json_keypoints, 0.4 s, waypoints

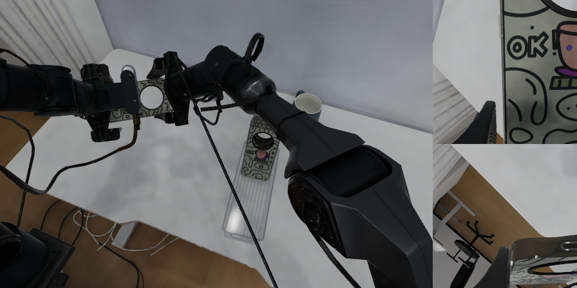R 367 221 262, 8 76 -65, -69 -42 -58, 80. L 315 307 253, 55 19 -81, -70 -42 -57, 97. Camera 19 -41 713, 51 19 -84, 34 -94 0
{"right": {"points": [357.2, 129.9, 340.1, 401.5, 242.0, 291.3, 332.2, 199.6, 233.3]}, "left": {"points": [248.8, 283.9, 350.9, 273.4, 282.1, 219.6, 355.9, 331.4, 286.7]}}

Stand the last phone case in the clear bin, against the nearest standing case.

{"right": {"points": [357.9, 116.5, 338.2, 398.3, 222.5, 279.0, 341.9, 177.8, 227.1]}, "left": {"points": [225.5, 292.0, 376.9, 248.2, 288.7, 245.1, 329.6, 343.7, 310.7]}}
